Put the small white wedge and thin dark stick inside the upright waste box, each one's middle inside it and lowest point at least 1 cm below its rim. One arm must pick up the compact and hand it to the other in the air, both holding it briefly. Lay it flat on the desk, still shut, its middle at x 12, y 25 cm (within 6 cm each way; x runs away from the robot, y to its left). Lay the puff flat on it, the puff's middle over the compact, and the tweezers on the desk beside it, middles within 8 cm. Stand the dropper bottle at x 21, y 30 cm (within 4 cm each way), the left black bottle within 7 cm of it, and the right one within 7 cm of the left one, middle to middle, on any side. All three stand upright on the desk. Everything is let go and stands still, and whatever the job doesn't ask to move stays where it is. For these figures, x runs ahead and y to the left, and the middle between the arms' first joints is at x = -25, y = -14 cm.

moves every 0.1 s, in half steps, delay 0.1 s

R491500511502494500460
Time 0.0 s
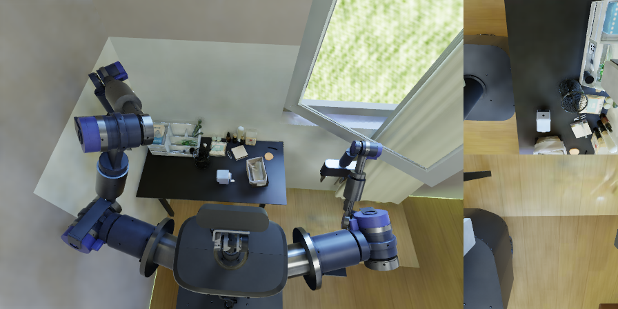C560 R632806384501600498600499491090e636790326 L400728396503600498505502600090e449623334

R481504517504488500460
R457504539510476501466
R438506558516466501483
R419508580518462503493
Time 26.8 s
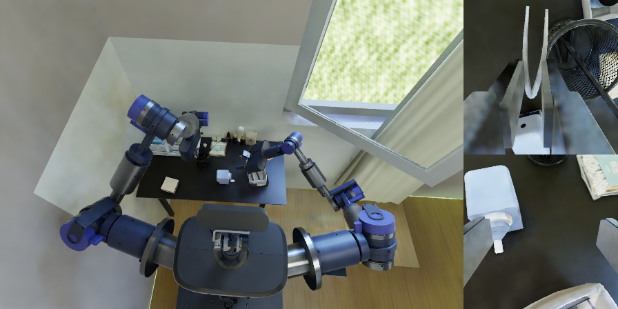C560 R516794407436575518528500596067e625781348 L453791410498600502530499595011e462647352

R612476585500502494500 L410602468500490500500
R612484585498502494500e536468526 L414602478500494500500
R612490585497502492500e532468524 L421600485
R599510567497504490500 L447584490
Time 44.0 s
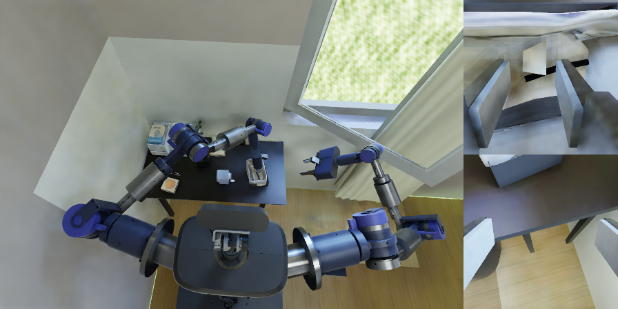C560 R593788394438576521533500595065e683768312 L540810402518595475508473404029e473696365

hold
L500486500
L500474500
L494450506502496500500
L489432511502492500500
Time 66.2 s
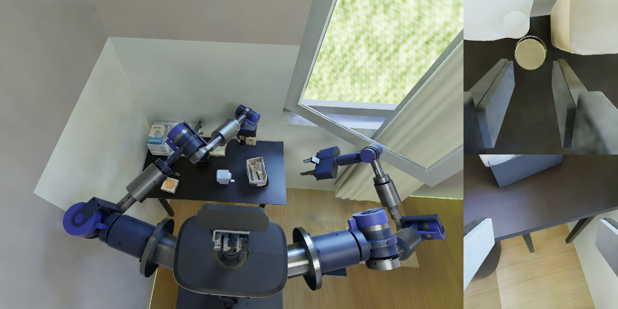C560 R593788394438576521533500595065e683768312 L519810452507598516598496481024e472706368

L500502504
hold
hold
L500500500500500500486
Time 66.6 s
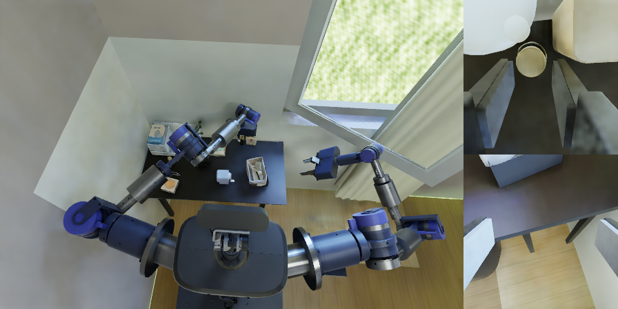C560 R593788394438576521533500595065e683768312 L519810453507598516598496481024e472710367

L500500500500500500486
L500500500500500500492
L500500500500500500492
L500500500500500500492
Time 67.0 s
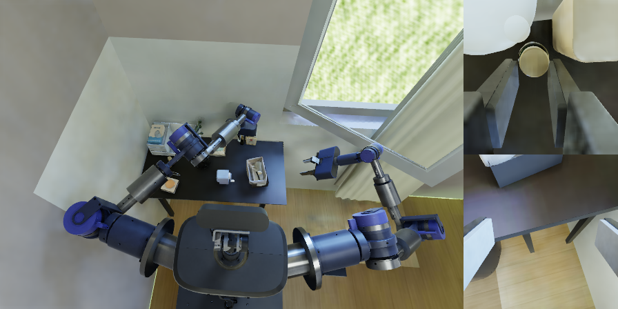C560 R593788394438576521533500595065e683768312 L519810453507598516598496481019e472708367

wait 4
L493494490
L489488479
L468472472500496502490
L450460469500492500490
L418442479502486500490
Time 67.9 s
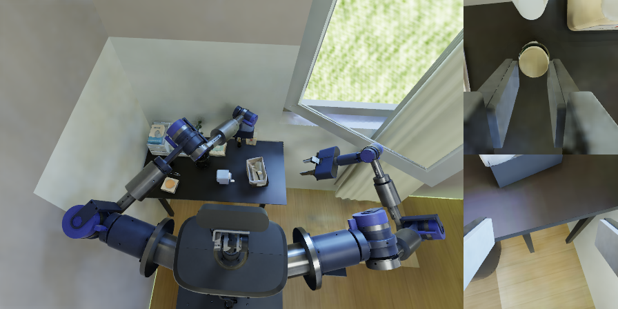C560 R593788394438576521533500595065e683768312 L513808447506599515599497484018e473693365

L397434485502480500490
L385428490502476500490
L379428492500476500490e482408473
L377434492500476500490e479420479
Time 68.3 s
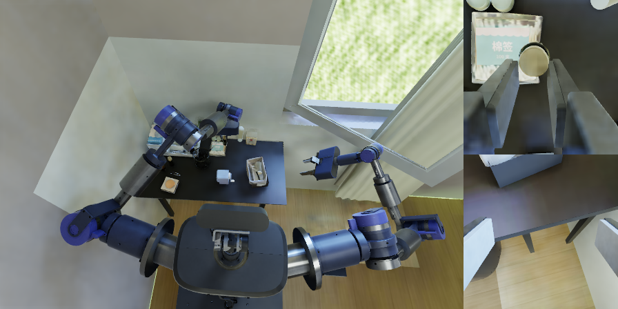C560 R593788394438576521533500595065e683768312 L491796443503599516600498498018e470670361

L373440495502476500490
L376444478502474500490
L379444464500470502490
L391470453500472502490
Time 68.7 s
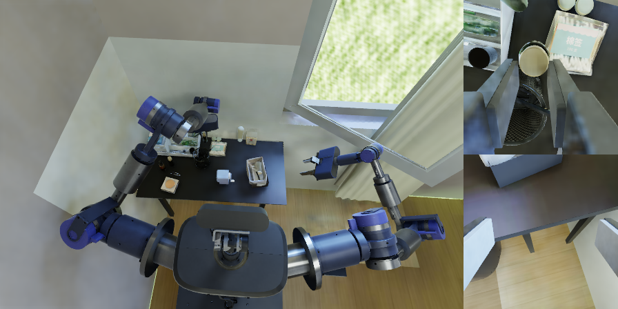C560 R593788394438576521533500595065e683768312 L465784439499599516599498517018e464654357

L400496447502478500490
L411540436500486500490e466470508
L421574431500492500490
L433592432
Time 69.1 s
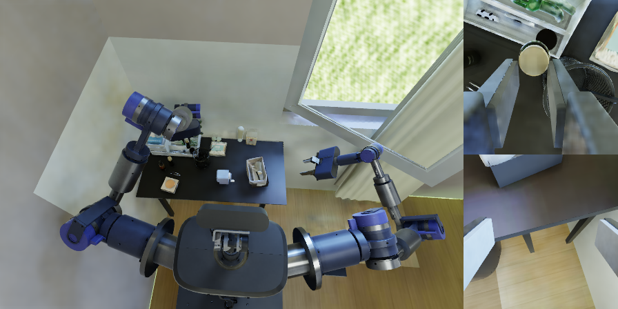C560 R593788394438576521533500595065e683768312 L444786428496598518595499530018e459646356

L442596436
L463580454
L478564473
L491546491
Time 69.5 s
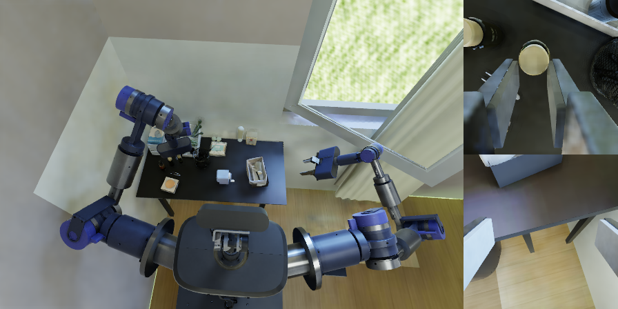C560 R593788394438576521533500595065e683768312 L434804417496598517595499531018e452649365

L498534496
L500516498
L500504498
hold
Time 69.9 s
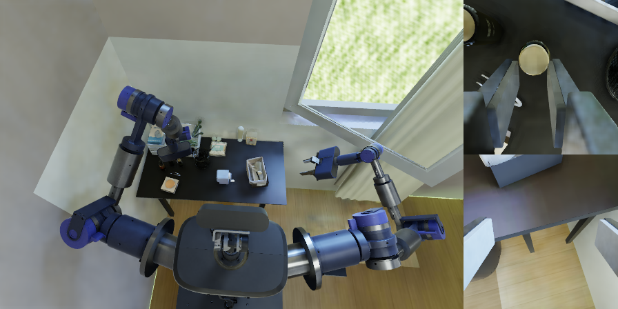C560 R593788394438576521533500595065e683768312 L433810416496598517595499531018e450653370

hold
L500500500500500500516
L500500500500500500516
L500500500500500500506
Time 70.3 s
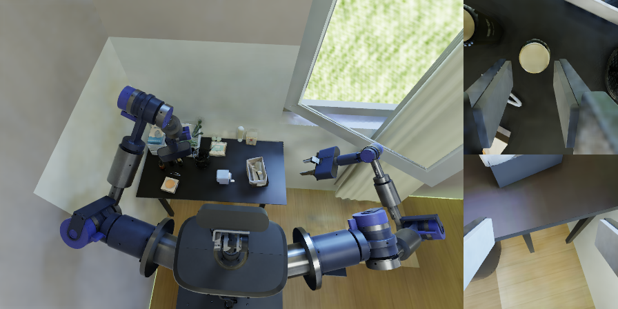C560 R593788394438576521533500595065e683768312 L433810416496598517595499531030e450653369

hold
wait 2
L500488500
L500474502
L512446501494500498500
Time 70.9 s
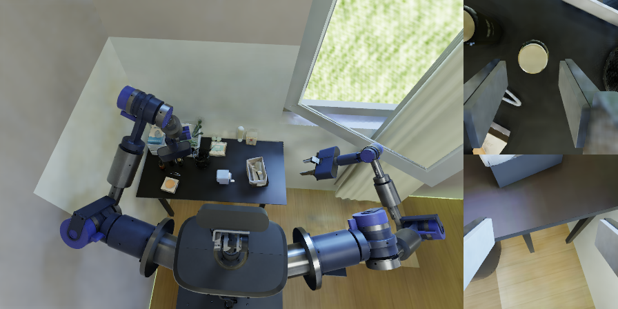C560 R593788394438576521533500595065e683768312 L433809416496598517595498531033e450651368

L522424499486500497500
L530414500482500495500
L532414498480500495500
L522438501486502497500
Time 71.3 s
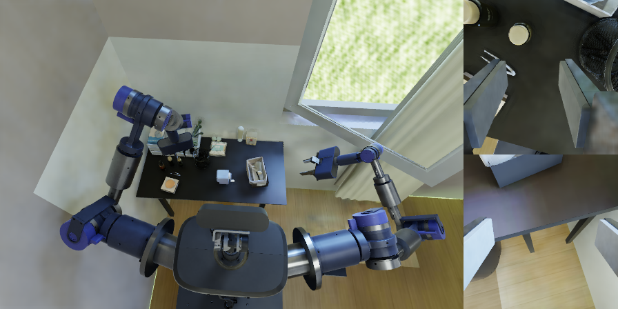C560 R593788394438576521533500595065e683768312 L438794414499600505595499532033e452645361

L514462501492502497500
L506482502
L502496500e508502495
Le510504495
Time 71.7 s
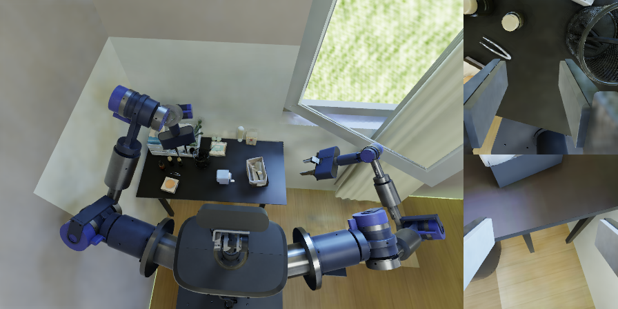C560 R593788394438576521533500595065e683768312 L441787415501600500595499531033e451642359

hold
hold
hold
hold
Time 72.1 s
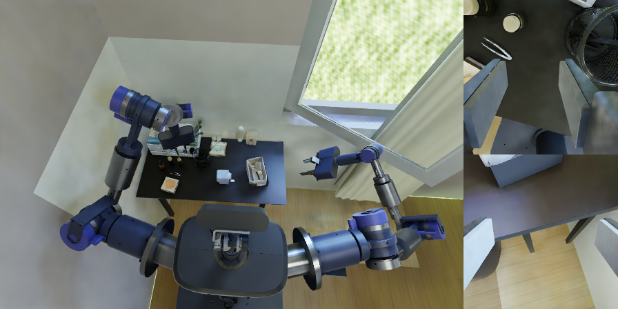C560 R593788394438576521533500595065e683768312 L441787415501600500595499531033e452642359

hold
hold
hold
hold
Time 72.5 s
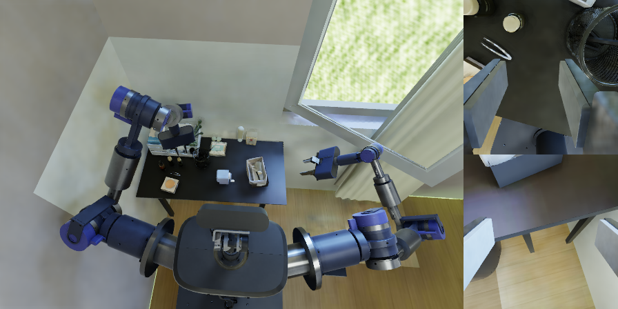C560 R593788394438576521533500595065e683768312 L441787415501600500595499531033e452642359

hold
hold
hold
hold
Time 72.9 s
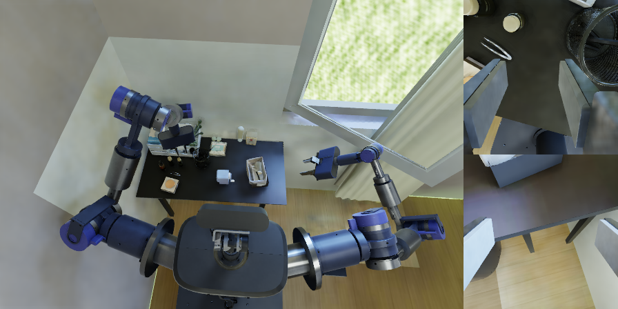C560 R593788394438576521533500595065e683768312 L441787415501600500595499531033e452642359

hold
hold
hold
hold
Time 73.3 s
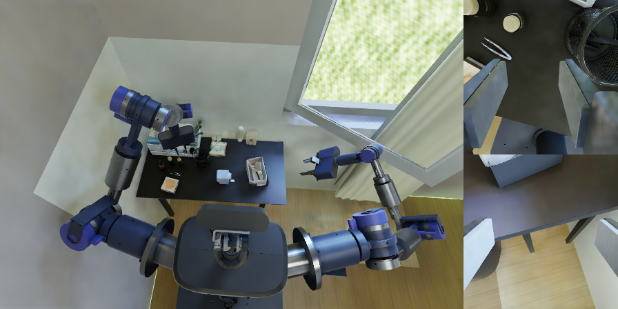C560 R593788394438576521533500595065e683768312 L441787415501600500595499531033e452642359

done
